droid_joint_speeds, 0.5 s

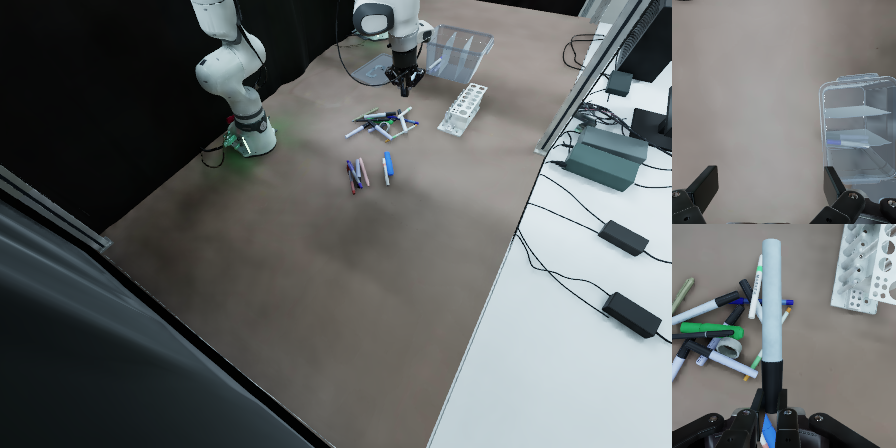R joints -3 3 34 -127 5 138 -75, 488 -222 224, 8 15 -98, 98 16 11, 14. L joints 5 -1 -9 -90 4 88 1, 550 524 478, -1 7 -100, -7 -99 -7, 88. Camera 854 -1146 862, -34 44 -83, 83 55 -6

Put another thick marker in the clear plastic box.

[0.41, 0.37, 0.03, 0.29, -0.38, 0.28, 0.78, 1.00, 0.00, 0.00, 0.00, 0.00, 0.00, 0.00, 0.00, 0.00]
